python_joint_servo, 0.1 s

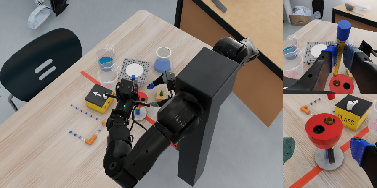R joints 5 53 -66 105 31 -8 17, 221 -41 144, 63 70 -34, 75 -67 0, 77. L joints -30 -70 63 111 -48 -21 -18, 256 31 281, 38 -91 -14, -92 -38 -1, 9. Camera -186 544 1206, 35 -44 -83, -78 -63 1
right.servo_j([0.094, 0.921, -1.149, 1.824, 0.534, -0.139, 0.296])
right.gripper.move(0.077)
left.servo_j([-0.527, -1.219, 1.094, 1.943, -0.836, -0.372, -0.314])
left.gripper.move(0.009)

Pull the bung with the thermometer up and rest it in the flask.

right.gripper.move(0.078)
left.servo_j([-0.509, -1.199, 1.111, 1.937, -0.824, -0.344, -0.319])
left.gripper.move(0.000)
